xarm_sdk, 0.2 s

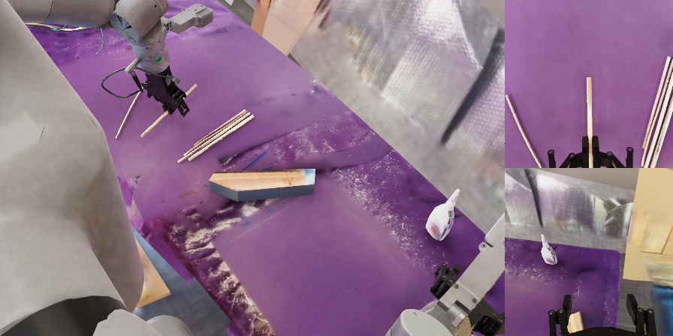R 457 -223 211, 80 12 -59, 14 -99 -2, 70. L 389 436 38, 14 5 -99, 32 -95 0, 4. Camera 10 -340 940, 37 49 -79, 80 -60 0
right.set_servo_cartesian([457.5, -223.5, 211.3, -178.3, -53.9, 6.5])
right.set_gripper_position(850)
left.set_servo_cartesian([388.8, 436.4, 38.5, -179.8, -8.6, 18.5])
left.set_gripper_position(46)

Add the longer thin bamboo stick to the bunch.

left.set_servo_cartesian([411.2, 405.2, 38.7, -179.8, -9.1, 14.1])
left.set_gripper_position(0)
